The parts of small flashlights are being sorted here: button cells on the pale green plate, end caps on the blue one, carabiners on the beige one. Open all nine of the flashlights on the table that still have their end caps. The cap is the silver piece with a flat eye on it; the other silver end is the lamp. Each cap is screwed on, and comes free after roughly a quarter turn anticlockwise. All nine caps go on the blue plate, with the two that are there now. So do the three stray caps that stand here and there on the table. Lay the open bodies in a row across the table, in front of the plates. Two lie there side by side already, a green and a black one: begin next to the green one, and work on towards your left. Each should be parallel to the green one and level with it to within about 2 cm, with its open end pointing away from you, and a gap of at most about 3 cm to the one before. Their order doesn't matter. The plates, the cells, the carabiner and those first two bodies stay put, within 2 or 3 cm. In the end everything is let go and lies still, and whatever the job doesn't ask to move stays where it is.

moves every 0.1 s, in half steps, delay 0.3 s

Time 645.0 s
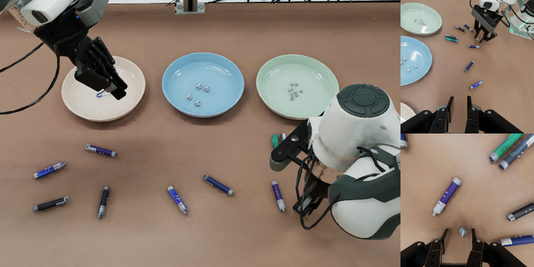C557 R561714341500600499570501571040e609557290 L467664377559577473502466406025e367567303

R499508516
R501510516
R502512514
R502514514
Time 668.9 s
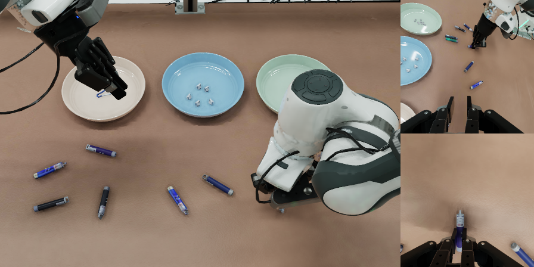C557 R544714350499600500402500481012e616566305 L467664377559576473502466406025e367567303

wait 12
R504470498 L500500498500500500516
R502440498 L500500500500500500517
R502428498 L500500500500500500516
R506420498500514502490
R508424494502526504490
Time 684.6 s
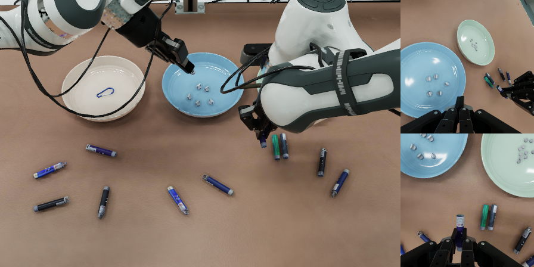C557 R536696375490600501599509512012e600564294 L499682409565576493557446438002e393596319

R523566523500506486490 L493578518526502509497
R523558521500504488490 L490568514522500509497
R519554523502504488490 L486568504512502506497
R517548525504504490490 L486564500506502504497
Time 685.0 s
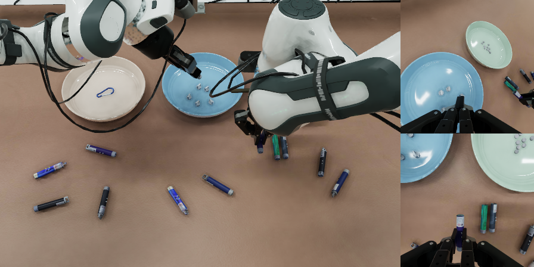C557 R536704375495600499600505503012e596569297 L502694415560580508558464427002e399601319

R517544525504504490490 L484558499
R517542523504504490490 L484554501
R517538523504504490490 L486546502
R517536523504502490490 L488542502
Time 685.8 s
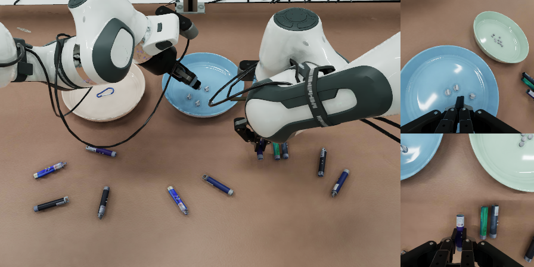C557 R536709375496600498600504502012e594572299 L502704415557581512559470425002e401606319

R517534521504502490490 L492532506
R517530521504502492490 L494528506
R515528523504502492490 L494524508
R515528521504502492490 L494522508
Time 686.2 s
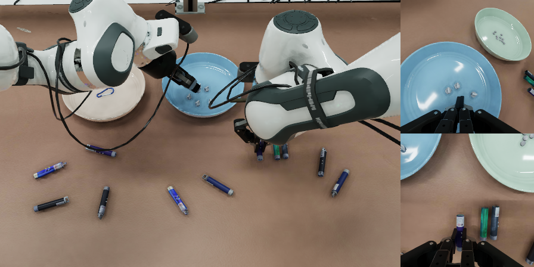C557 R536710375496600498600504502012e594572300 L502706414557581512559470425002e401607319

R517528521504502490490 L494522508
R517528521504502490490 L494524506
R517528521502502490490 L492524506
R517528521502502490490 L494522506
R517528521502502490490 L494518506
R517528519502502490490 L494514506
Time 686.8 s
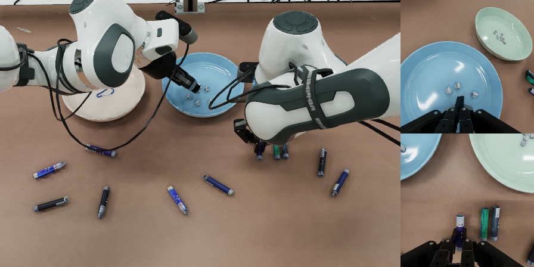C557 R536710376496600498600504502012e594573300 L501707415557581512559470425002e401607320

R519528519502502490490 L494512504
R516526515502502492490 L494512504
R514520514502502492490 L494514504
R514516512502502494490 L494514504
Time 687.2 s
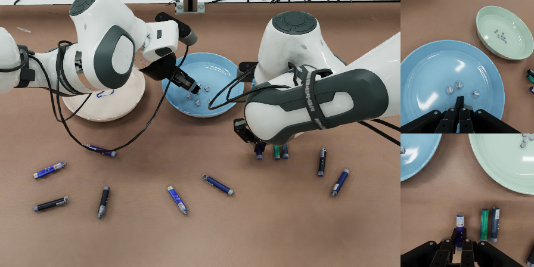C557 R536711376497600499600503502012e594573300 L501708415557581512559470425002e401608320

R514514512502502494490 L494514504
R514514512502502494490 L494514504
R514514512502502494490 L494514504
R514514512502502494490 L496512504
R514514512502502494490 L496508502
R512514510502502494490
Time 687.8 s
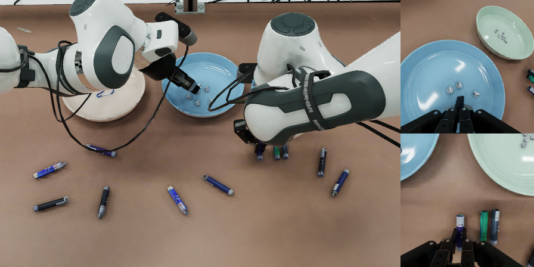C557 R537712377497600499600503502012e593574301 L501708415557581512558470425002e401608320

R508512506
R502508504
hold
hold
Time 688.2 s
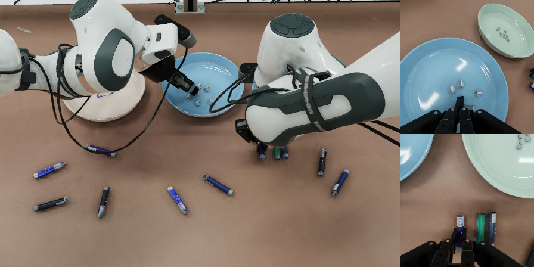C557 R538713378499600500600501501012e593575301 L501710415557581513558471424002e401609320

hold
hold
hold
L502498496
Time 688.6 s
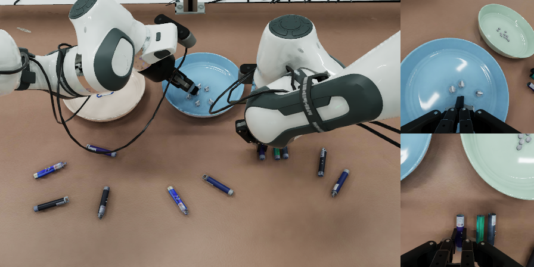C557 R538714378500600500600500501012e593575302 L501710415557581513559471424002e401609320

R502500498500500500514 L502498496498500498523
R502500498500500500513 L502498496498500498523
R502500498500500500513 L502498498498500500522
R502500498500500500505 L500500498498500500511
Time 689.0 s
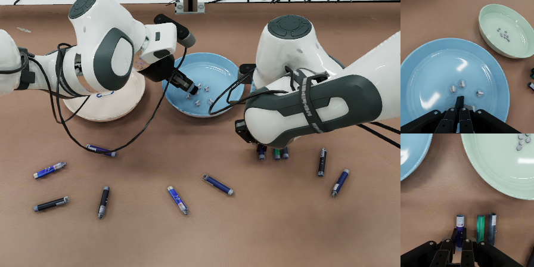C557 R538714378500600500600500501012e593575301 L500710416557581513559471424002e401609320

hold
hold
hold
hold
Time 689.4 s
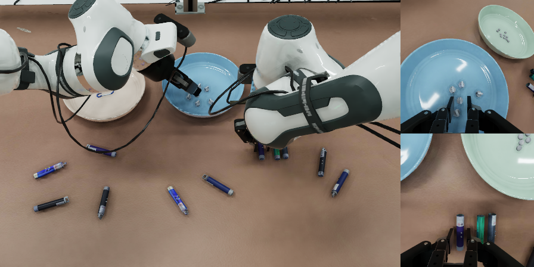C557 R538714378500600500600500501025e593575301 L501709416557581513558470424025e401609320

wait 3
R500464498 L500464498498502500500
R500428498 L500430500496504500500
R498416494500490500500 L498402496494506500500
R496410488498482500500 L492386492492508500500
R497418482498474500500 L488384488490510500500
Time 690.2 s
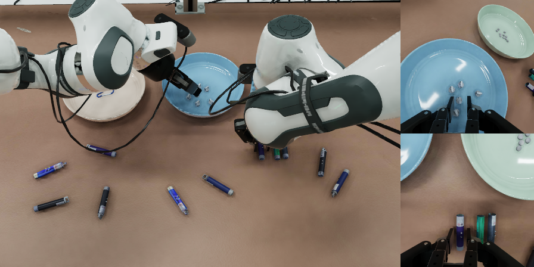C557 R538713379500600500600500501025e593575301 L501708415558581512558470424025e401608320

R501444480496478500500 L488418488490506502500
R495456470496472502500 L481428477490508500500
R487464458496466502500 L477434469490508500500
R482462449496460502500 L471426459490510500500
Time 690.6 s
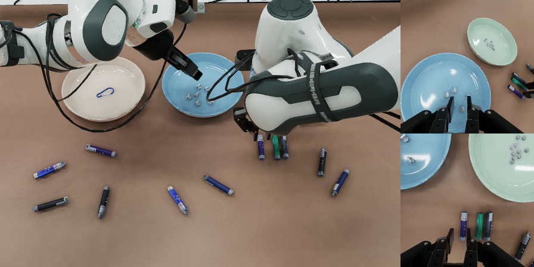C557 R537702379501600502600499508025e595570298 L501691415559581505553466422025e398602319

R488464456496470500500 L473442463492508500500
R486466451496468500500 L462448449492510500500
R486470449496466500500 L450456432492512500500
R480472443496460502500 L441458420492514500500
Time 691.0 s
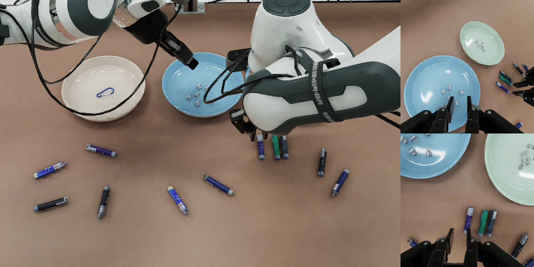C557 R534699376501600502598499522025e596568296 L498681413559580499550463422025e395596318

R486476451496468502500 L446468430492510502500
R486478449496468502500 L441470424492510502500
R484480449498466500500 L437472418492512502500
R480482445498460500500 L431472410492514500500
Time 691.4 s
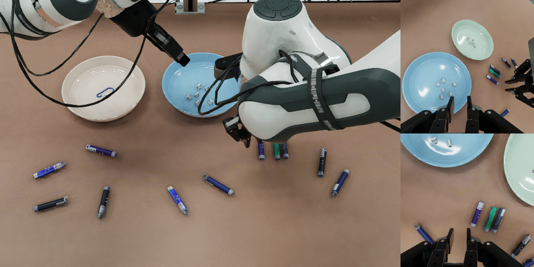C557 R531697371501600501594499534025e596567295 L494676408560580494545460420025e390590317

R484482453498468502500 L443480426494510500500
R484484451498468502500 L437480424496510500500
R484484451498466502500 L435480418496512500500
R478486449498460502500 L429478409494514500500
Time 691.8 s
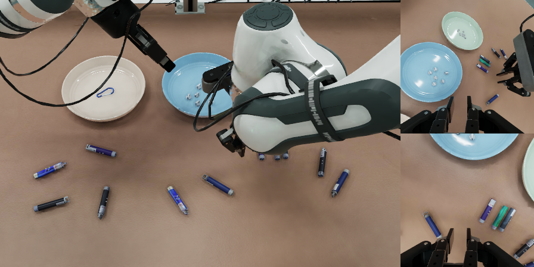C557 R527697366501600501588499548025e596566293 L486671400560579487539456419025e384582314

R483484457498468502500 L441482426496510502500
R483490459498468502500 L438482428496510502500
R487494464498470502500 L442482430496510500500
R487496464498470504500 L446484430496510500500
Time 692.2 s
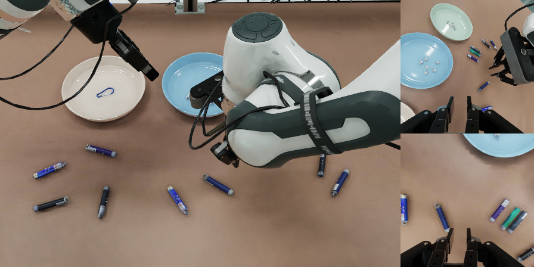C557 R523697359501600500579499561025e595565292 L478668390560577480532453417025e378575309

R487496468500472504500 L448486436498508500500
R489496472500474504500 L454488444498506500500
R493494478500480504500 L465492457
R495500484500480504500 L475496467
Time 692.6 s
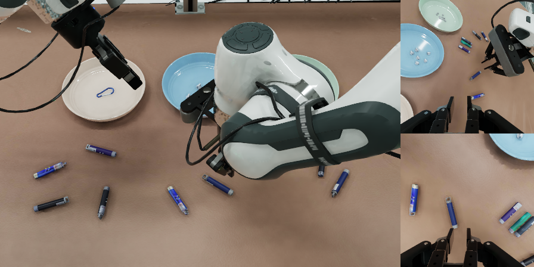C557 R521698356502600500572499569025e594565291 L472665384559576475527452417025e375570306

R496504490500480504500 L485498475
R496510492500480504500 L489500480
R496514492500480504500 L491498484
R494516492500480504500 L488498486
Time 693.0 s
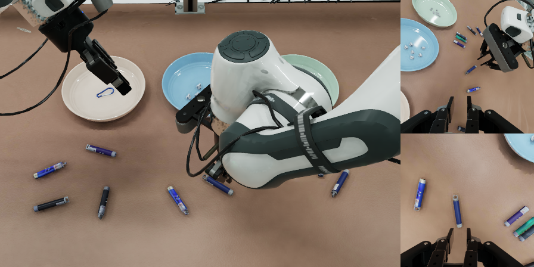C557 R520699353502600500566499575025e594565291 L468664379559576472524451416025e373567303

R492520494498480504500 L488498488
R492516494498482504500 L488498488
R492512496498486504500 L488498488
R492506498498490504500 L488498488
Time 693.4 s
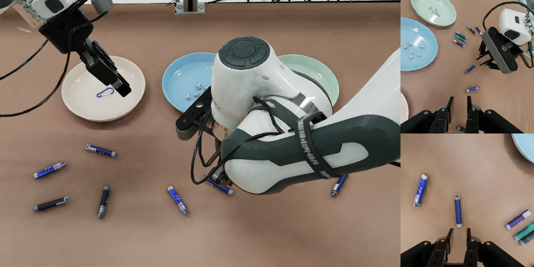C557 R520701353502600501561498579025e594566291 L469664379559576472524451416025e373567303

R492500500498492504500 L488498486
R492498500498494504500 L488498488
R492498502498494504500 L490498492
R492498502498494504500 L494500496
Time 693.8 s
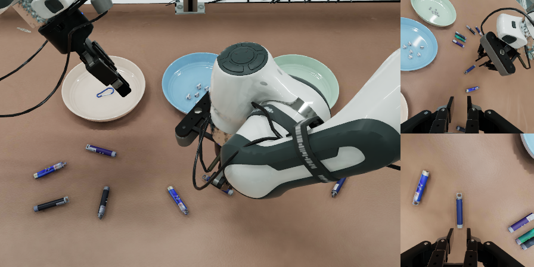C557 R520703352502600500558498581025e593566292 L468664378559576472524450417025e373567302

R492498502498494504500
R492498502498494504500
R492498502498494504500
R492498502500494504500
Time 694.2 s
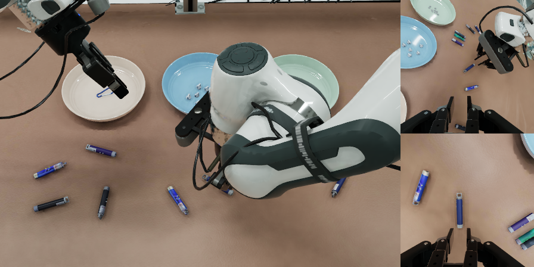C557 R520703352502600500558498582025e593566292 L467664377559576472524450417025e373565301

R494498502
R496500502
hold
hold
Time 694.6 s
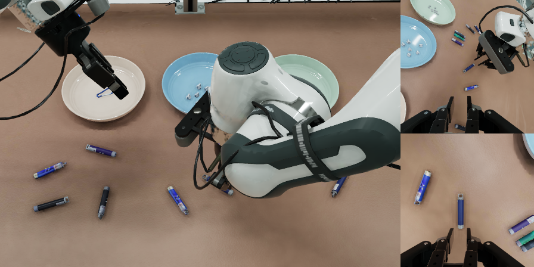C557 R519703352501600500556499583025e593566292 L467664377559576472524450417025e373565301

hold
hold
hold
hold
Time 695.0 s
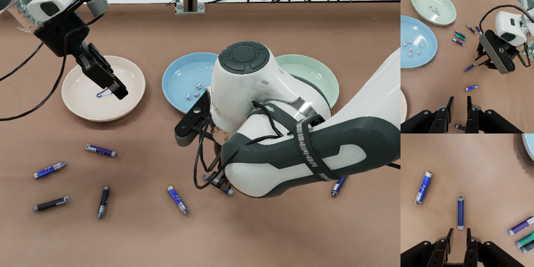C557 R519703352501600500556499583025e594566292 L467664377559576473525451416025e373565300

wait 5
R490514506500502500514
R480526511500502500514
R475534515498502500513
R475538515
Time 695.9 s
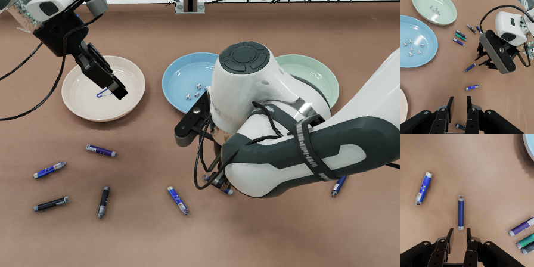C557 R519703352500600500555500583026e593567293 L467664377559576473525451416025e373565300

R478538513
R482532511
R486522508
R488516506
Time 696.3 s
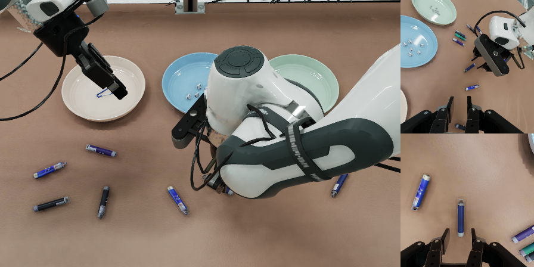C557 R517708353500600499555500583039e591570295 L467664377559576473525451416025e373565300

R492514506
R492512504
R494514504
R494516504
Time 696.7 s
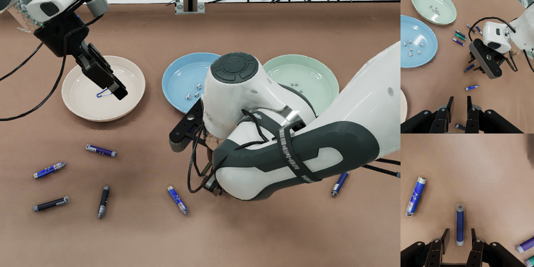C557 R516712354500600499555501583039e590573297 L467664377559576473525451416025e373565300

R494512504
R494508504
R494502506
R494500506
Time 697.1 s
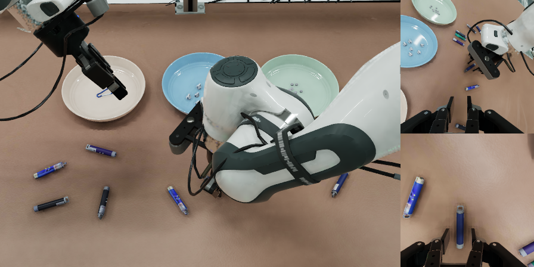C557 R516714354500600499555501583039e589574297 L467664377559576473525451416025e373565300

R494498504
R496500502
hold
hold
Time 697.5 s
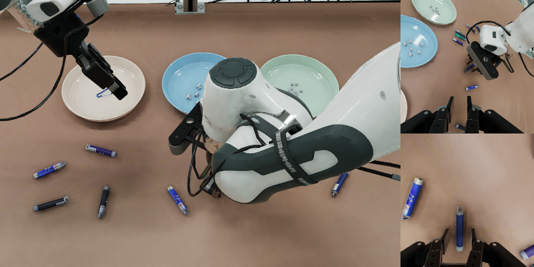C557 R515714354500600499555501583039e589575298 L467664377559576473525451416025e373565300

R498500502502502500461
R498500502502502500461
R498500502502502500462
R500500500502502498478
R500500500502502498488
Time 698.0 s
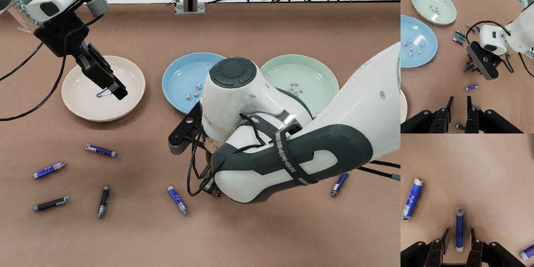C557 R515714354499600499555501583030e589575298 L467664377559576473525451416025e373565300

R500500500500502498488
R500500500500504498488
hold
hold
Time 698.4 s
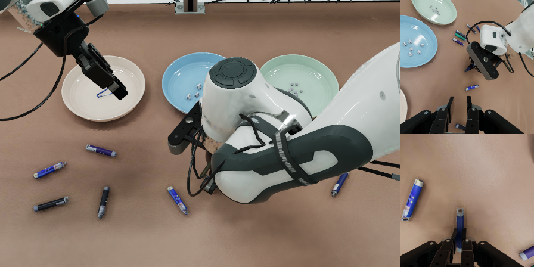C557 R515714354499600499555501584012e589575298 L467664377559576473525451416025e373565300

hold
hold
hold
hold
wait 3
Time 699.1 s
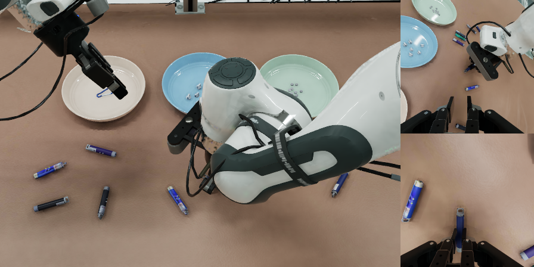C557 R515714354499600500556501583012e589575298 L467664377559576473525451416025e373565300

hold
hold
hold
hold
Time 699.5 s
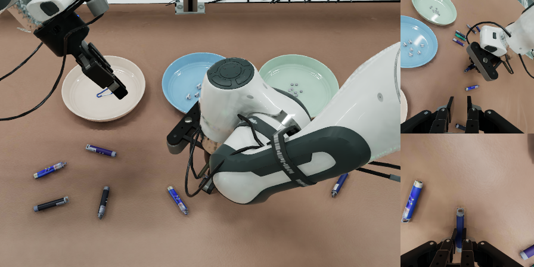C557 R515714354500600500556500583012e588575297 L467664377559576473525451416025e373565300

hold
R500470498 L520504499492494496510
R500440498 L540510497484488491510
R500428498 L544512496482488491510
R500418496506494512490 L556518496474480491500
R500416492511488524490 L564520498468472493500
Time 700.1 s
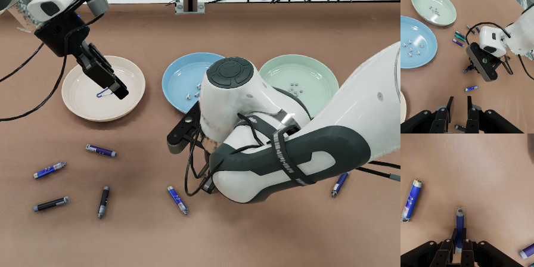C557 R515714355501600500556500583012e589574297 L468664377560575473525450417030e373565301

R502414488517484537490 L564522496462468497500
R509414484518480545490 L562522496460466501500
R512414488520480549490 L554522494458464505500
R512414496524480549490 L548522494458464509500
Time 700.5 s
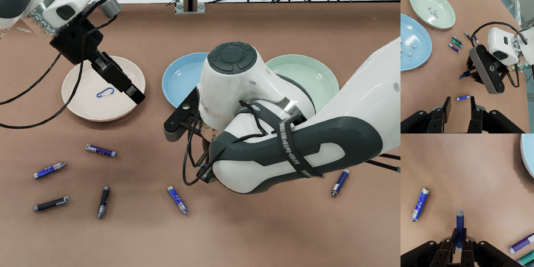C557 R512705357496600504555499584012e591570295 L476667375566569470530438427035e374569305

R504426512526484549490 L540520493458464511500
R493440524528486549490 L536520493458464513500
R487458532526490547490 L532518493460466513500
R483472537525492543490 L530518493459466515500
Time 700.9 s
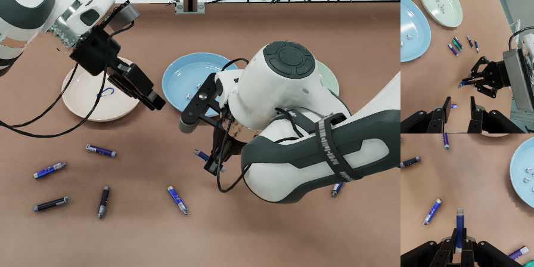C557 R510695359471595513547502588012e600564294 L485671374571563467542426448035e377574309

R489486528517496531490 L530518491466470513500
R493496518511498518490 L532520491470474511500
R496496506508498510490 L532522489480482507500
R494488498506498506490 L530520489488490506500
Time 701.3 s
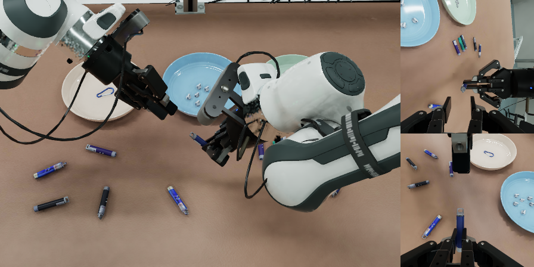C557 R507689364451584522542501591012e608564299 L490674372572560466554420473035e379576311

R494482498506496506490 L528518491494494504500
R496482500506498504490 L524514495496496502500
R500484504506498504490 L516508499
R502484504506498504490 L514506498
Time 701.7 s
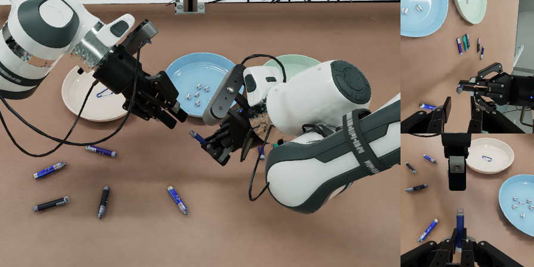C557 R507690365447582523542502591012e610566303 L494678370573560466558420485035e382579312

R502484504506498504490 L512506500
R502484504506498504490 L514506498
R502486504506498504490 L516508497
R502486504506498504490 L514506496
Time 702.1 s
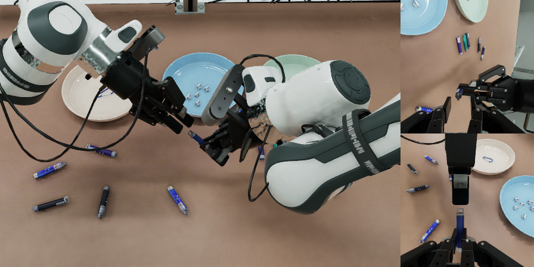C557 R506690365447581523542502591012e610566303 L497680369573559466558420486035e383580313

R504490502 L510502498
R504492500 L506498502
R502492498 L502496504
R504496496 L502494504
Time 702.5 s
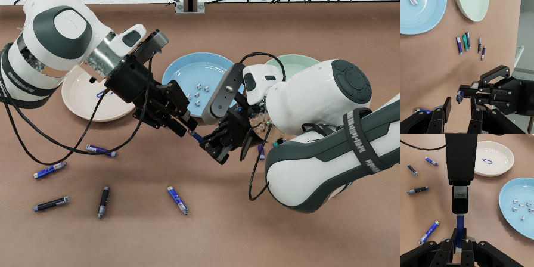C557 R506689365446581523542501591012e610566303 L499682368573559466559420486035e384581313

R504500496 L502494502
R506500496 L502496502
R504500496 L502496500
R504500496 L502496500
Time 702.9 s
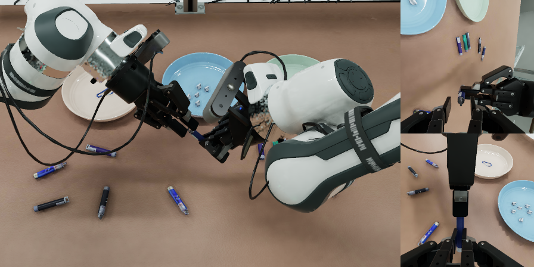C557 R506688366445580524541501591012e611566303 L499682368573559466558420486035e384581313

R504500496 L502496500
R504500496 L502496500
R504500496 L502496500
R504500496 L502496500
R504500496 L502496500
L500496500
L500496500
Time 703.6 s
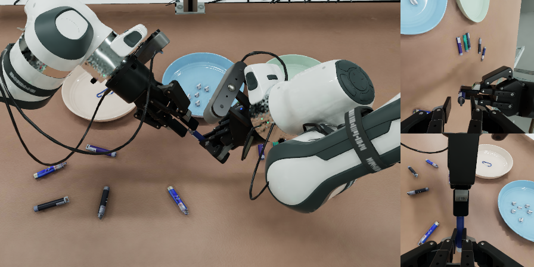C557 R506688366445580524541501591012e611566303 L499682368573559466559420487035e384581313

hold
hold
hold
hold
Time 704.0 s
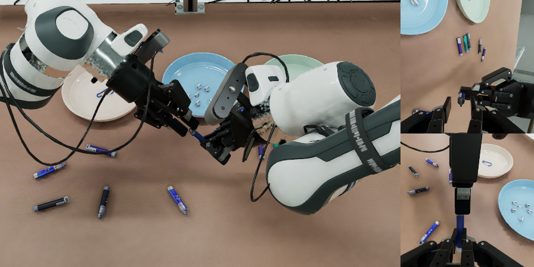C557 R506688365445580524541501591012e611566303 L499682368573560466559420487035e384581313

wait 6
L496498500502500500464
L496498500502500500464
L496498498500500500465
L496498496500500500481
L496498496
L496498496
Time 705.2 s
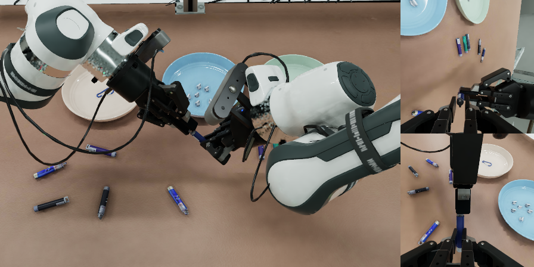C557 R506688365445580524541501591012e611566303 L500681369573560467559420487011e385581313

L496498496
L496498496
L496498496
L496498496
L496498496
L496500496467474515497
L496500496437448530497
L494500496413428541497
L494500494400422547497
L494498496396418550497
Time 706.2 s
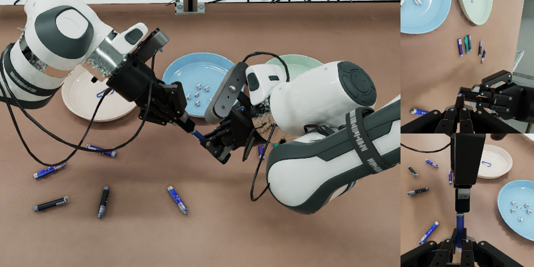C557 R506688366445580525541500591012e611566303 L499681369574559467562422498003e385581313

L494498496396418550497
L496496498396416550497
L496496498396416548497
L496494498396416548497
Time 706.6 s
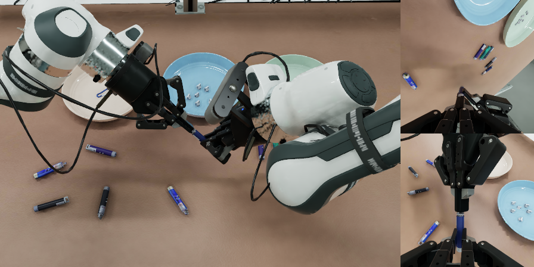C557 R506688365445580525541500591012e611566303 L499681369573559467563459566003e387580312

L496494498396416548497
R498504498 L496494500396414548497
L496494500396414548497
L498494502429440536497
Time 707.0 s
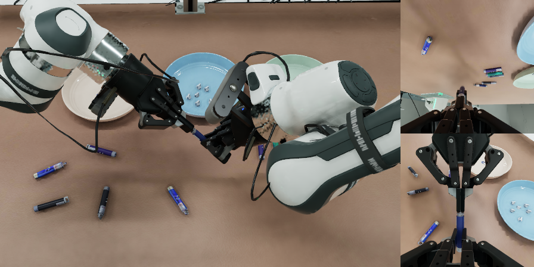C557 R507688366445580525541500591012e611566303 L499681369573559467528519594003e390578310

L498494502461466521497
L498496502484486509497
L498496502494494504497
L498496502
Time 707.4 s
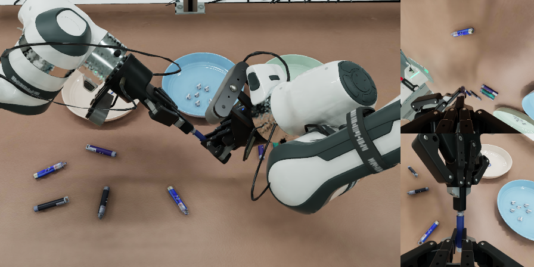C557 R507688366445580525541500591012e611566303 L499681368573560466491557582003e392577308

L500496502
L500496502
L500496502
L500496502
